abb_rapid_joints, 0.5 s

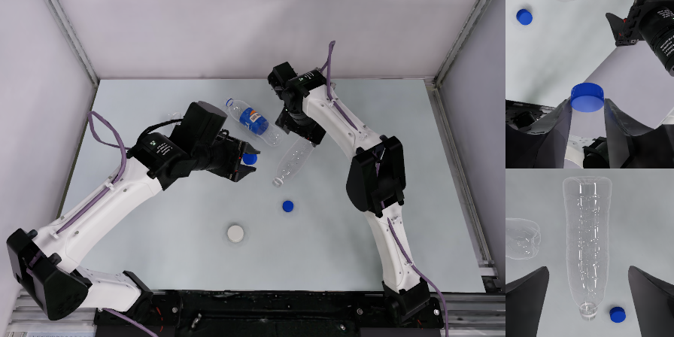R joints 30 134 128 -73 24 60, 441 -99 117, 38 -26 -89, -54 -84 2, 81. L joints -40 78 78 -49 0 -102, 266 40 271, 52 -42 -74, 69 -30 66, 29. Camera -175 16 959, 52 2 -86, 1 -100 -2
T_ROB_R: MoveAbsJ [30.0,133.7,128.3,-72.6,24.0,60.0], vmax, fine, tool0;
T_ROB_R: g_MoveTo 80.9;
T_ROB_L: MoveAbsJ [-39.5,77.8,78.2,-48.8,-0.4,-102.4], vmax, fine, tool0;
T_ROB_L: g_MoveTo 28.8;

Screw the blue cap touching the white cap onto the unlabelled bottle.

T_ROB_R: g_MoveTo 80.1;
T_ROB_L: MoveAbsJ [-39.7,73.7,78.7,-43.3,-1.0,-100.7], vmax, fine, tool0;
T_ROB_L: g_MoveTo 0.0;
